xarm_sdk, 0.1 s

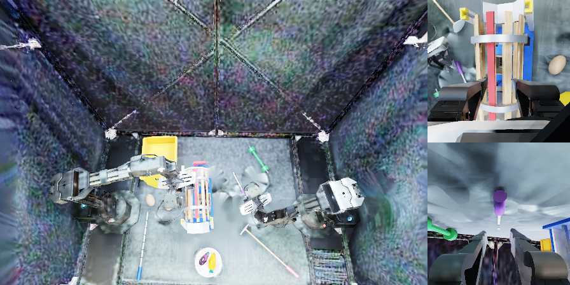R 91 -149 57, 69 32 -65, -44 90 -2, 27. L 47 108 265, -14 -31 -94, -7 95 -30, 34. Camera -225 -6 1236, 45 2 -89, 2 -100 -1
right.set_servo_cartesian([90.7, -149.1, 56.9, -178.4, 49.7, -152.7])
right.set_gripper_position(348)
left.set_servo_cartesian([46.5, 108.0, 264.6, -162.2, -9.1, -178.9])
left.set_gripper_position(450)

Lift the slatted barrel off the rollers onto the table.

right.set_servo_cartesian([91.6, -147.3, 59.8, -179.0, 50.3, -153.2])
right.set_gripper_position(354)
left.set_servo_cartesian([46.5, 106.1, 253.0, -162.2, -9.6, -178.9])
left.set_gripper_position(787)
